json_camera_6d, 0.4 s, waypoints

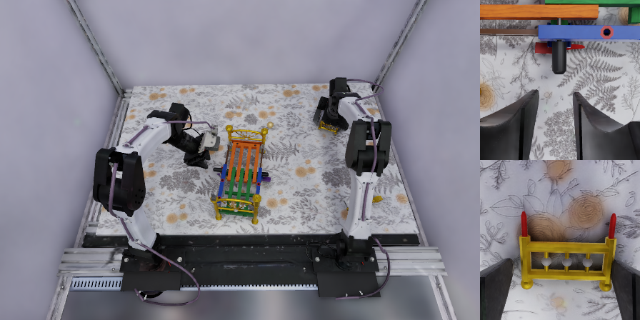R 367 -145 1159, 19 6 98, 92 32 -20, 84. L -114 6 981, 71 44 56, -14 86 -50, 31. Camera 949, -2 -51 -86
{"right": {"position": [0.367, -0.145, 1.159], "rotation": [0.329, -0.944, -0.004, 0.925, 0.323, -0.202], "gripper": 0.084}, "left": {"position": [-0.114, 0.006, 0.981], "rotation": [0.693, -0.275, -0.667, -0.138, 0.857, -0.497], "gripper": 0.031}}

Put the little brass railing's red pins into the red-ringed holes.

{"right": {"position": [0.371, -0.147, 1.157], "rotation": [0.327, -0.945, -0.014, 0.924, 0.323, -0.203], "gripper": 0.085}, "left": {"position": [-0.114, 0.006, 0.980], "rotation": [0.691, -0.271, -0.670, -0.138, 0.860, -0.491], "gripper": 0.032}}
